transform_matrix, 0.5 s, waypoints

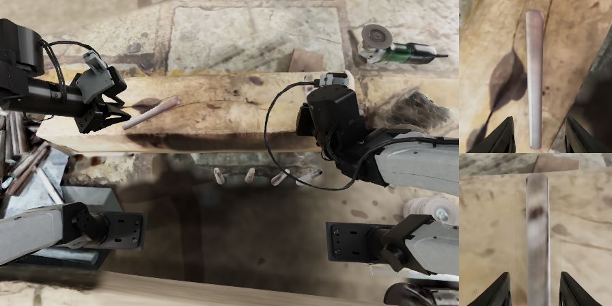R 307 -178 34, 73 0 -68, 0 -100 0, 36. L 263 267 86, 28 -46 -84, -84 -54 1, 37. Camera 47 2 533, 27 3 -96, 4 -100 -2
right matrix: 0.679 -0.004 0.734 0.307 -0.004 -1.000 -0.001 -0.178 0.734 -0.002 -0.679 0.034; gripper: 0.036
left matrix: 0.455 -0.845 0.282 0.263 -0.711 -0.535 -0.456 0.267 0.536 0.007 -0.844 0.086; gripper: 0.037

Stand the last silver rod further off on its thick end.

right matrix: 0.684 0.000 0.729 0.308 0.001 -1.000 -0.001 -0.179 0.729 0.001 -0.684 0.024
left matrix: 0.430 -0.856 0.286 0.268 -0.704 -0.516 -0.487 0.270 0.565 0.008 -0.825 0.091
